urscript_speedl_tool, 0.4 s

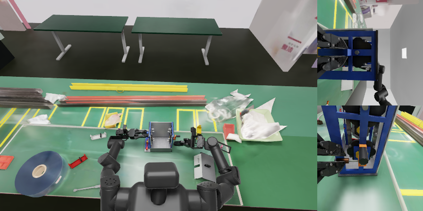R 158 1211 575, -70 67 26, 70 72 1, 14. L -86 1132 632, 100 -5 0, 0 0 -100, 18. Camera 1324, 1 77 64, 100 -1 0

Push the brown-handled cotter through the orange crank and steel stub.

speedl(in_tool([0.002, -0.002, 0.002, 0.00, 0.00, 0.00]), a=5) # right
rq_move(255) # right
speedl(in_tool([0.000, 0.001, 0.001, 0.00, 0.00, 0.00]), a=5) # left
rq_move(248) # left
